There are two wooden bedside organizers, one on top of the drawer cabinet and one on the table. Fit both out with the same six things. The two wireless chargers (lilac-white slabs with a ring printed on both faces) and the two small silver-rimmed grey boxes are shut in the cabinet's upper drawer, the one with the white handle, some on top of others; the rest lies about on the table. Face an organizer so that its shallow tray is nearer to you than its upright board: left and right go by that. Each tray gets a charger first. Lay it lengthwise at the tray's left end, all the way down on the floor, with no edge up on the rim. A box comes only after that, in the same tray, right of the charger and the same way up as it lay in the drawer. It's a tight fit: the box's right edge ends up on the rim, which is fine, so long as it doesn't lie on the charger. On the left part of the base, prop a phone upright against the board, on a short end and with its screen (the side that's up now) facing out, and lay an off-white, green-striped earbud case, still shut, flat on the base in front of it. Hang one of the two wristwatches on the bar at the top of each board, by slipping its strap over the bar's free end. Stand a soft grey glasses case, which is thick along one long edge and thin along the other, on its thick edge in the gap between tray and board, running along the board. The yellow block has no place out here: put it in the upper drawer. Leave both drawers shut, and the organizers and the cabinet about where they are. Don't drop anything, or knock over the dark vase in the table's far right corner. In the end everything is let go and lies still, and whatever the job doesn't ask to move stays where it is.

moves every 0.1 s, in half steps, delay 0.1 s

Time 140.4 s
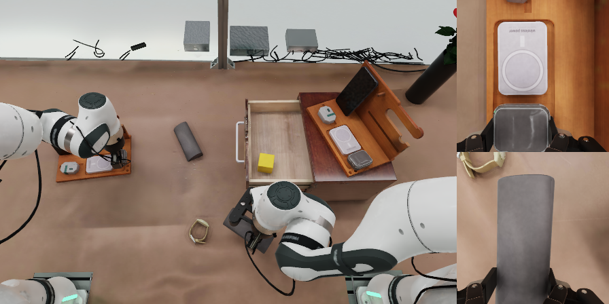C563 R528734293494600495555508583063e612589264 L404747365487599498484500599063e385598287

R481416537500524506490 L494498500
R481414539500526506490 L496498498
R475408545498532508490
R483420535500526506490
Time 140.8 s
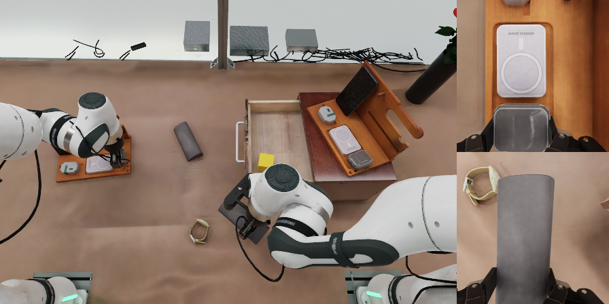C563 R523725298490599494564511576063e614588262 L403747365487599498484500599063e386598287

R483420539498526508490
R481418541498530508490
R477410547498534508490
R485422540498526506490
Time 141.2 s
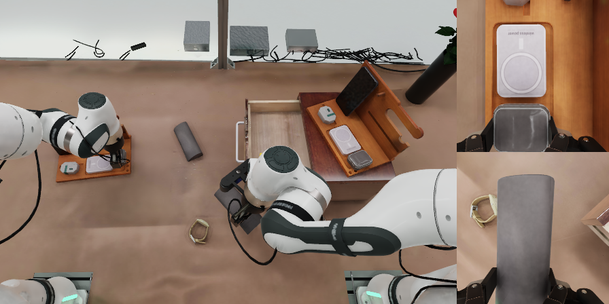C563 R518717305486599493573514566063e615587261 L403747365487599498484500599063e386598287

R483420539498526508490 L500502498
R483418541496528508490 L500506498
R479410547496534510490 L500512498
R485422538496526508490 L500512496
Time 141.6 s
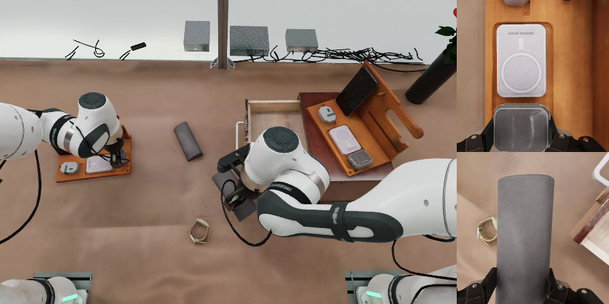C563 R514708313483598494581518556063e615587262 L403747365487599498484500599063e386598287

R483420539496526508490 L500516496
R483420541496528510490 L500518498
R477414547494532510490 L500520500
R483426535494526510490 L500520500
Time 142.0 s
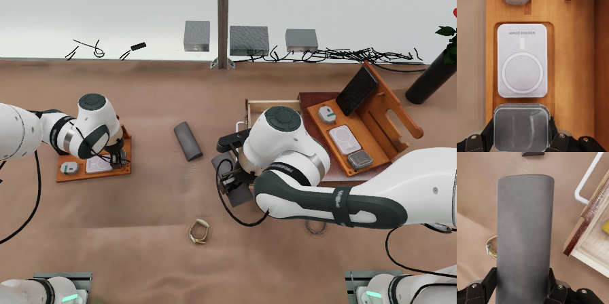C563 R510699321479598495588521544063e615587262 L403748365487599498484500599063e386598287

R481424537494526510490 L500520500
R479422539492528510490 L500520502
R475416545492532512490 L500520502
R477430535492524510490 L500518502
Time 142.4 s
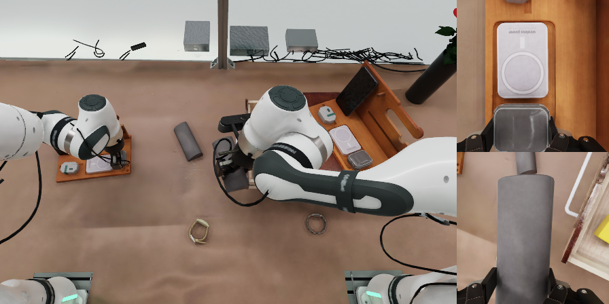C563 R508690328476597497592524531063e616587263 L403749365487599498484500599063e386599288

R477428537492524512490 L500518502498500500523
R475424539492526512490 L500516502500500500523
R473416543490530512490 L500514502500500500523
R477430531492522510490 L500514502500500500515
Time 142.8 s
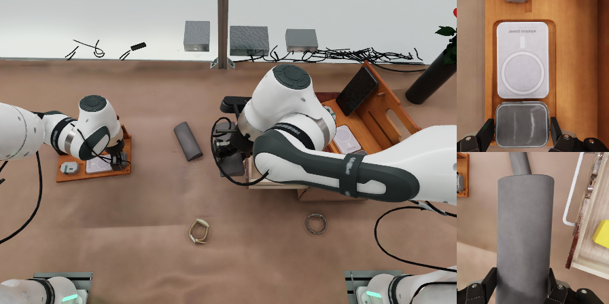C563 R505681336472596499595528517063e616588265 L403749365487599498484500599077e386599288

R479430527492520510490 L500510502
R481436523494520510490 L500506502
R483436521494520510490 L500502502
R486446514494514508490 L502498504
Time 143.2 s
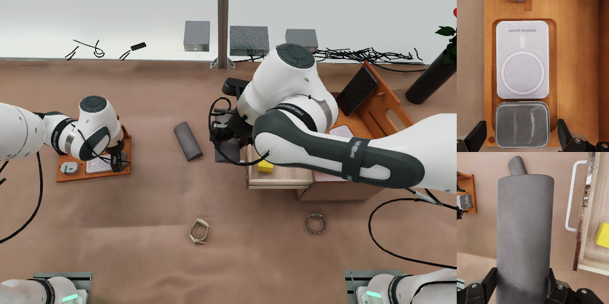C563 R503673342468595501595531504063e616588267 L403750365487599498484500599086e386599288

R490460504496508506490 L502488504
R492472496496502506490 L504478504
R494478492 L506472504
R496480492 L506466502
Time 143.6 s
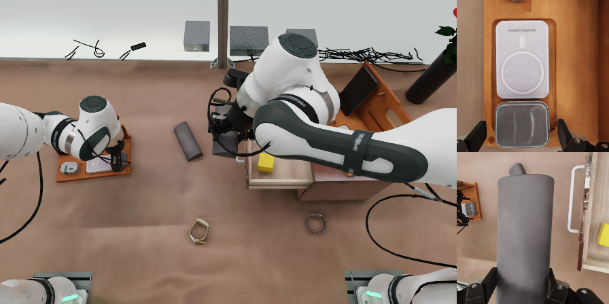C563 R502670344468595501595532501063e616588267 L403750365487599498484500599086e386599288

R496478492 L506462500
R496480492 L504458496
R500484492 L502458494
R502490494 L502458492
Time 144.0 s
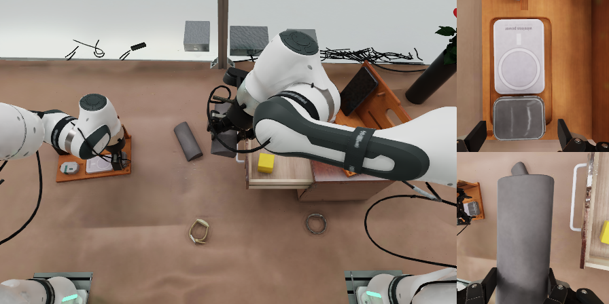C563 R501669343466594500594534499063e616588268 L404748366487599500484498599086e386599287

R504496494 L500466492
R506498494 L500472492
R506498494 L500476492
R506498496 L500480490
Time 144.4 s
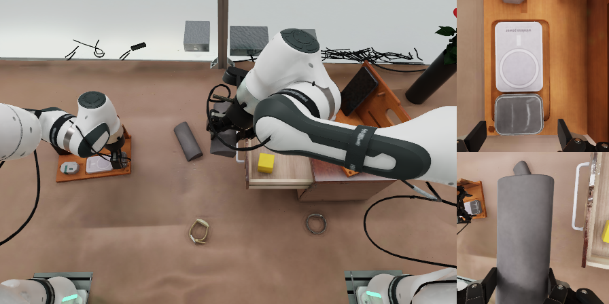C563 R501668343465594499594535500063e616588267 L404745366487599500484498599086e386598286

R506500496 L500480490
R506502498 L500480490
R506504498 L500480494
R506506498 L502484496
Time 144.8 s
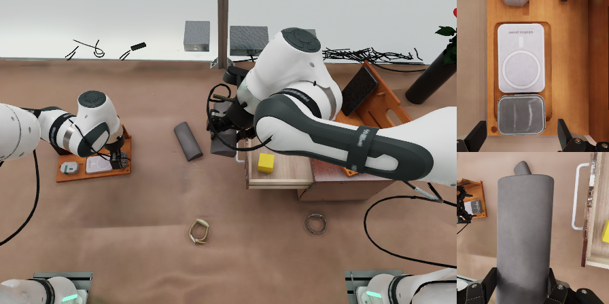C563 R501667343465594499594535501063e616588267 L404744366487599499484499599086e385597285

R504504498 L502492498
hold
L502504498
L502506498
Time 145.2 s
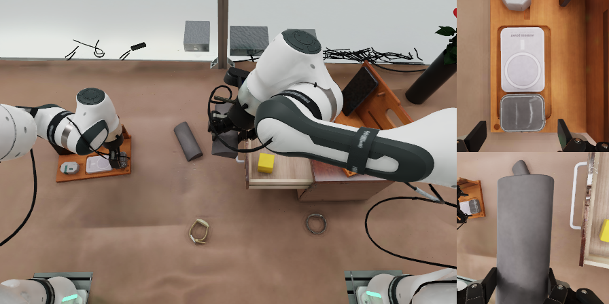C563 R502668342466594499594534500063e616588266 L404742365486599498484499599086e385596284

L502506498
L502506498
L502506498
L502506498
L502506498
L502506498
L500506500
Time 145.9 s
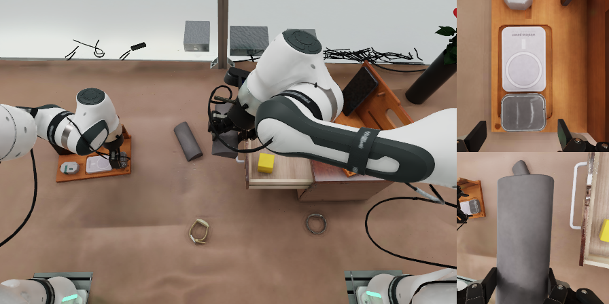C563 R502668342466594499594534500063e616588266 L404742365487599498484500599086e385596284

L500504502
L500504504
L500504504
L514480502508512490480
L528458501517522483480
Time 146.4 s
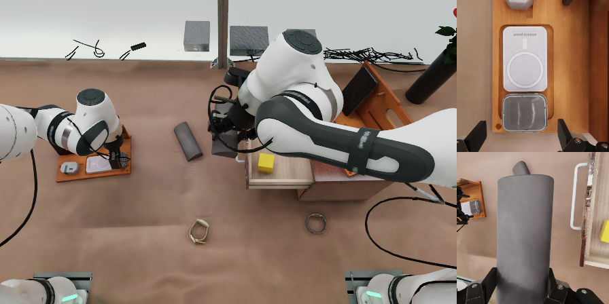C563 R501667343466594500594534500063e616588266 L404742365487599498484500599085e385596283

L540434495525532475482
L540412485531536471500
L539398479533538471500
L535392475535538473500
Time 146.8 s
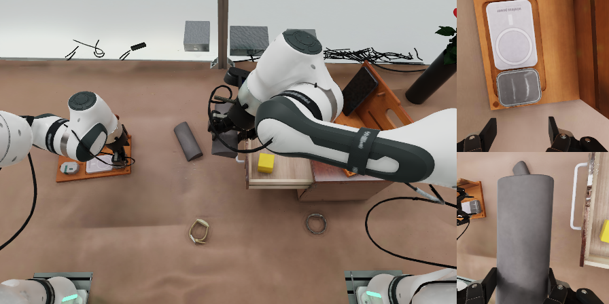C563 R501668343466594500594534500063e616588266 L413737366501600509497491600066e384593279

L537396475535538473500
L539400477535538475500
L541406479537538475500
L543408483537538477500
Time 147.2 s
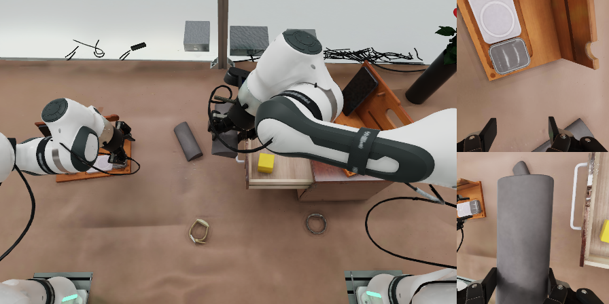C563 R501668343466594500594534500063e616588266 L422724364520595522511475596066e381588266

L549410483537538477500
L555410484537538477500
L558410486537538475500
L560410486535538475500
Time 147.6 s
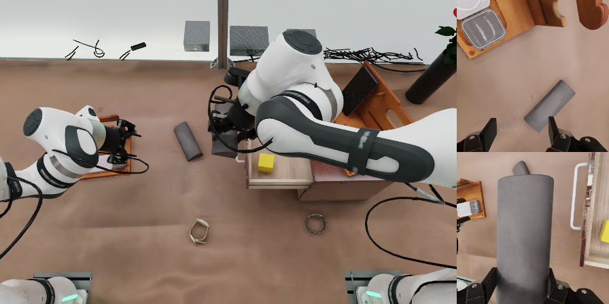C563 R501668343466594500594534500063e616588266 L430714363538587532523457587066e380586258

L562408486533538473500
L566406490533538471500
L568404492535538469500
L570404494537538469500
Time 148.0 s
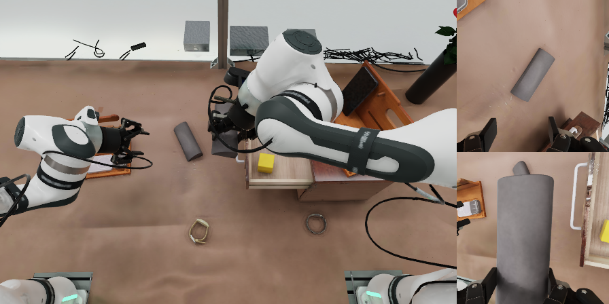C563 R501668343466594500594534500063e616588266 L440704360555575536531441575066e378585252

L570406496537538469500
L572406496537538469500
L572408496535538469500
L570410496535536469500
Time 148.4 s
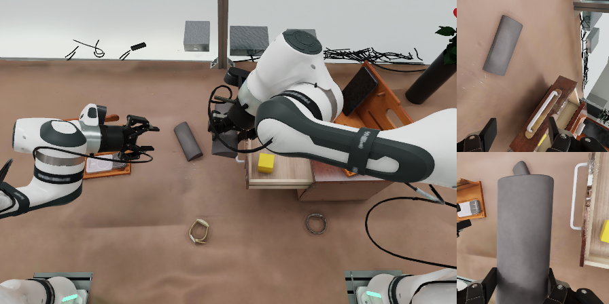C563 R501668343466594500594534500063e616588266 L451694359573559534533426558066e376585250

L570412496537536469500
L570414498537536469500
L572418500537536471500
L574424504535534471500
